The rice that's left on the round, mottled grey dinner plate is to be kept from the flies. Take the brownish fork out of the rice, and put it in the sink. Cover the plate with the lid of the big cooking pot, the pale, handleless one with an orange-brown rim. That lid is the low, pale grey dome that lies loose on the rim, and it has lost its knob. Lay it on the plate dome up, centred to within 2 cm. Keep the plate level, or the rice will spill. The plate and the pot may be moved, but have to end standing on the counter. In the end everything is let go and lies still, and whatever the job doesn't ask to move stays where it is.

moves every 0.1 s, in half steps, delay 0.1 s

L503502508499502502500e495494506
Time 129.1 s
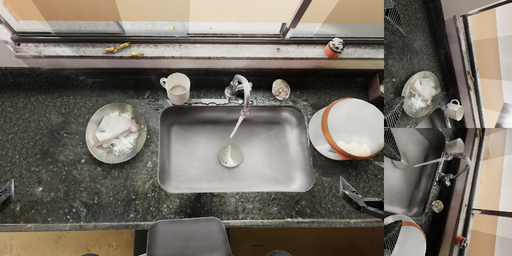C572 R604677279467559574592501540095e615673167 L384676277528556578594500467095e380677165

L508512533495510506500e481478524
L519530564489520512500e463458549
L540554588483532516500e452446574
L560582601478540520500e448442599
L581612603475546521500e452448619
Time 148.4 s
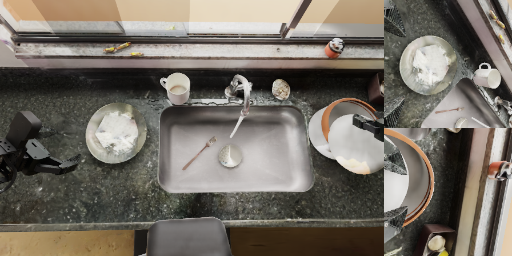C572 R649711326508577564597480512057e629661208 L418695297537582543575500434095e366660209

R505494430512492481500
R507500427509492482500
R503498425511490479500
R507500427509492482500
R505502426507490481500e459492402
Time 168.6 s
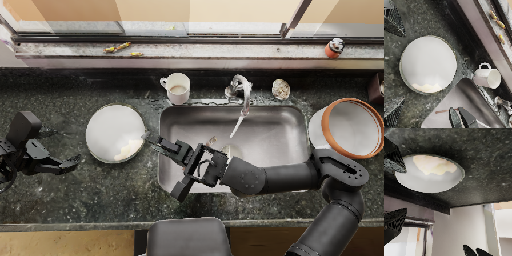C572 R464715306417537542467407517062e602683265 L418695297537582543575500434095e366660209

hold
hold
hold
hold
hold
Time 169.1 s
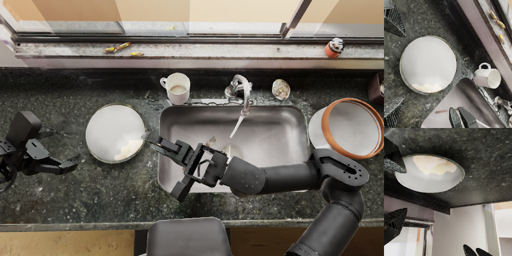C572 R464715306417537542467407517062e602683265 L418695297537582543575500434095e366660209

done
